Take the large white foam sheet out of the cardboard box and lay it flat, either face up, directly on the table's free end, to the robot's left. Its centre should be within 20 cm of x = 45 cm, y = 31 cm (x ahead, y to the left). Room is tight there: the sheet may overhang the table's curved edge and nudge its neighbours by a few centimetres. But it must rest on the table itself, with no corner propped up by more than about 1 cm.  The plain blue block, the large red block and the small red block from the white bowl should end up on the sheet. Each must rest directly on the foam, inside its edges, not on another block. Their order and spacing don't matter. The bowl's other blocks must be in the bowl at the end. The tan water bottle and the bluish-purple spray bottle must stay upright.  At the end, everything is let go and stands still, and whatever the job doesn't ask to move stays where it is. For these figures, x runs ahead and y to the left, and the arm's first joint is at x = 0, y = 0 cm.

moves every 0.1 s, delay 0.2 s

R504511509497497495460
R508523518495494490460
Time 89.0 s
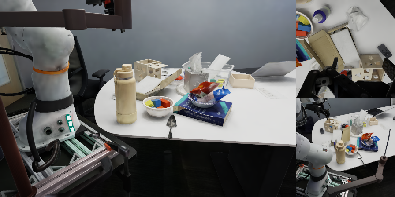C524 R461521506517597515438499578087e396438392

R510527523494494488460
R513533528493493486460
R516535530493493485469
R515530529494494486479
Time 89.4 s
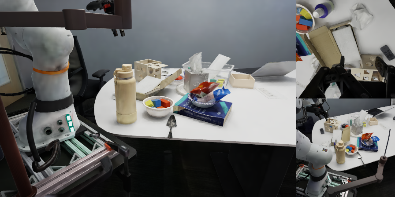C524 R463528510526596510433510573053e398437397

R515530532494493487489
R516530535493493486500
R515527533494493487500
R514530536494493487500
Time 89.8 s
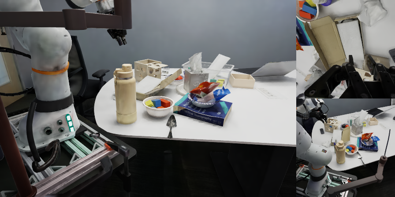C524 R467539518543590504430530565032e404435410

R515531538494493487500
R513529536495494489500
R514531536494494489500
R515532536493494487500
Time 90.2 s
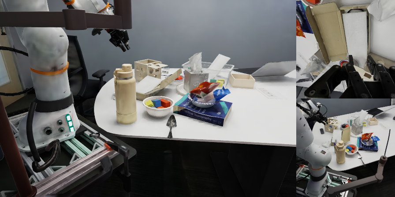C524 R470548526555583502430545556032e415436422

R514529534494494488500
R513532536494494488500
R513533537494494487500
R511530535494495487500
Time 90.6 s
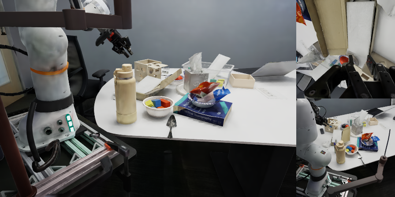C524 R474556532565576502433557547032e426440432

R511532536494494487500
R513534536493494486500
R514530533494494486500
R516533532494495487500
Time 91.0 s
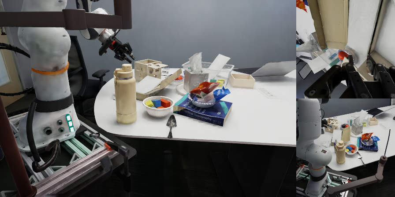C524 R476565540575566502438569537032e436448445

R518535532494495487500
R519533530495495488500
R521533524497497490500
R521530519498498493500
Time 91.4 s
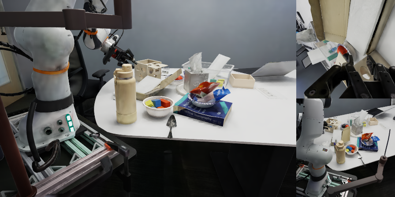C524 R481577549583556504445579527032e442459458

R521526515499499494500
R517516512500500495500
R514512509501500496500
R512509508501501497500
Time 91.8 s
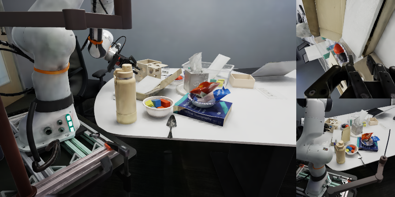C524 R486586551585553504448582523032e445466464

R511507507502501497500
R511506506
R510505506
R510505505
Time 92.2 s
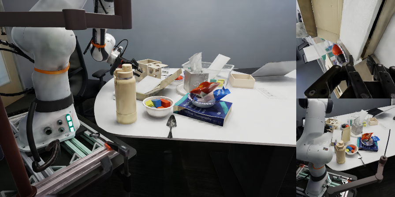C524 R488589552585552504449582524032e446469466

R509505506
R509505506
R507503506
R505501506
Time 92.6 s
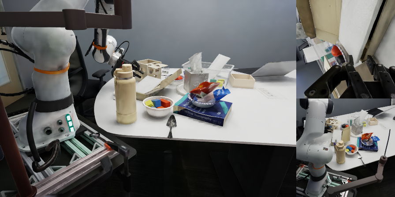C524 R490591552586552503449583524032e447471467

R504500506
R503498506
R502499504
R501499503
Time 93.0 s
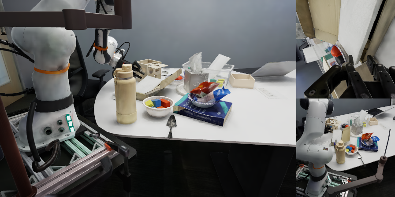C524 R491591553586551504450583525032e447472467

hold
hold
hold
hold
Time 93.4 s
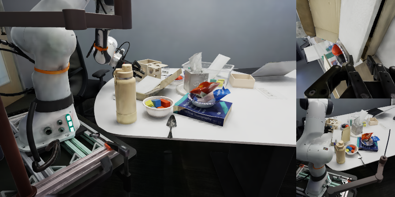C524 R491591553587550504451583525032e447472468

hold
R504501498
R508502496499500501500
R511505496
R513507498
R514508499
R515508500
R516507500
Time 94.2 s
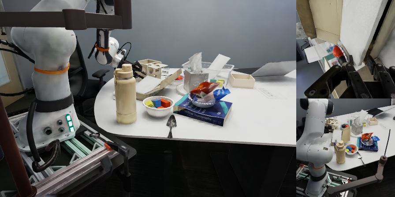C524 R494592552587550504451584525032e447473468

R515505500
R512504500
R511498499
R511492497
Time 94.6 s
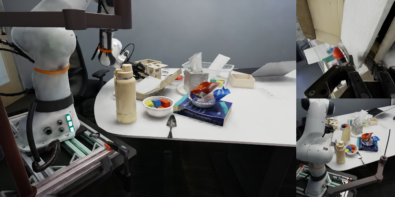C524 R499594552587550503451583526032e449474467

R508492498499499502468
R506492498499498502468
R503492498498498501471
R501492498498498501482
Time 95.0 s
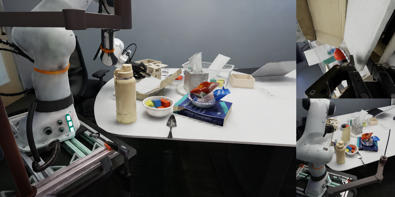C524 R502593552586550503451583527014e450474467

R500492497498498501490
R500492497498498501492
R500493497498498501492
R499495495498499501492
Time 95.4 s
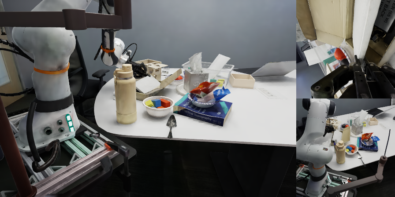C524 R502592553586550504451583526008e450473466

R499497495
R499498495
R499500497
R499501498
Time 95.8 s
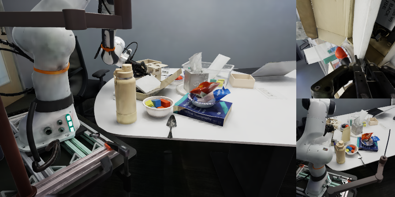C524 R502591552586551505450583524008e450472465

hold
hold
hold
hold
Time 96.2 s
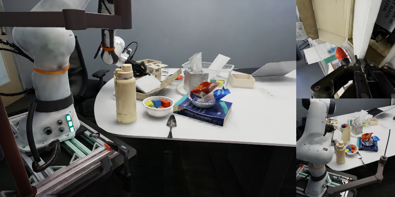C524 R502591551586551504450583524008e450471465

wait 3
R500493500
R499486499498499501492
R494479493496499498492
R489475486494499495492
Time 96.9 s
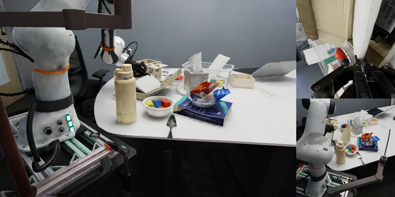C524 R502590551586552504449583524008e449470465

R475476489495498492492
R463479495495497491492
R460482500497497491492
R457484505498497491492
